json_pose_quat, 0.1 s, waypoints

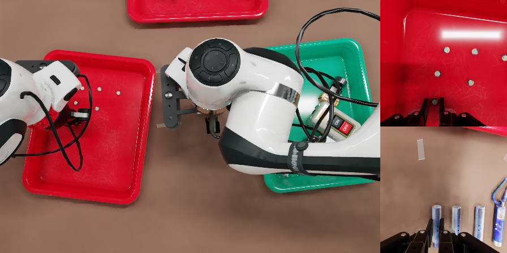R 463 -50 22, 0 0 -100, 100 6 0, 13. L 442 270 21, 0 0 -100, -1 -100 0, 20. Camera 307 -18 865, 14 2 -99, -2 -100 -2
{"right": {"position": [0.463, -0.050, 0.022], "rotation": [0.000, 0.686, 0.728, -0.002], "gripper": 0.013}, "left": {"position": [0.442, 0.270, 0.021], "rotation": [0.001, 1.000, -0.006, -0.002], "gripper": 0.020}}

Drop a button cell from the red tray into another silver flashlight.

{"right": {"position": [0.462, -0.051, 0.018], "rotation": [0.001, 0.687, 0.727, -0.003], "gripper": 0.000}, "left": {"position": [0.442, 0.270, 0.017], "rotation": [0.003, 1.000, -0.007, 0.000], "gripper": 0.019}}
